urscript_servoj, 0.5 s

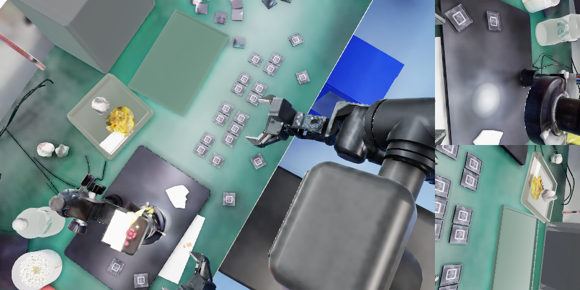R joints 57 -9 -3 -142 -4 29 4, 256 -234 98, 80 11 -58, 16 -99 3, 107. L joints 58 12 3 -142 7 31 -3, 247 224 88, 78 -14 -61, -17 -99 1, 107. Camera 225 26 1009, 9 -16 -98, -88 -47 0
servoj([0.9973, -0.1600, -0.0557, -2.4805, -0.0648, 0.5041, 0.0661]) # right
rq_move(0) # right
servoj([1.0045, 0.2031, 0.0464, -2.4788, 0.1251, 0.5350, -0.0535]) # left
rq_move(0) # left

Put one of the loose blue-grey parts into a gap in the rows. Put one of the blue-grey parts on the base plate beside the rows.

servoj([0.9885, -0.3482, -0.2441, -2.5392, -0.2357, 0.7640, 0.1757]) # right
rq_move(37) # right
servoj([0.7850, 0.2694, 0.1331, -2.5512, 0.3101, 1.0060, 0.0135]) # left
rq_move(38) # left
